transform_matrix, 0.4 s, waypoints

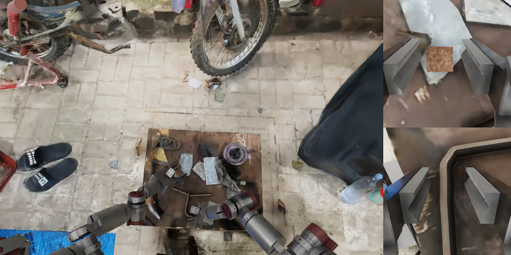R 315 19 20, 10 37 -93, 96 -27 0, 35. L 506 85 26, 53 -38 -76, -58 -81 -1, 41. Camera 48 2 1450, 43 3 -90, 6 -100 0
right matrix: 0.253 0.962 0.099 0.315 0.890 -0.272 0.366 0.019 0.379 -0.005 -0.925 0.020; gripper: 0.035
left matrix: 0.612 -0.585 0.533 0.506 -0.446 -0.811 -0.378 0.085 0.653 -0.006 -0.757 0.026; gripper: 0.041

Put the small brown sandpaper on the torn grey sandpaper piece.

right matrix: 0.249 0.963 0.104 0.314 0.890 -0.270 0.368 0.012 0.383 0.001 -0.924 0.044; gripper: 0.036
left matrix: 0.612 -0.585 0.532 0.499 -0.447 -0.811 -0.378 0.090 0.653 -0.007 -0.758 0.048; gripper: 0.042
